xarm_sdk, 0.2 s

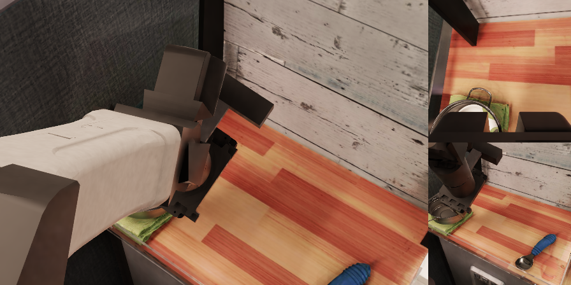R 247 118 29, 48 25 -84, 8 -97 -24, 5. Camera -5 -131 587, 49 37 -79, 60 -80 0
arm.set_servo_cartesian([247.1, 117.7, 29.4, -164.2, -28.8, -3.3])
arm.set_gripper_position(55)

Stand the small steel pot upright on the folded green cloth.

arm.set_servo_cartesian([251.4, 120.4, 29.1, -163.4, -29.8, -3.6])
arm.set_gripper_position(0)
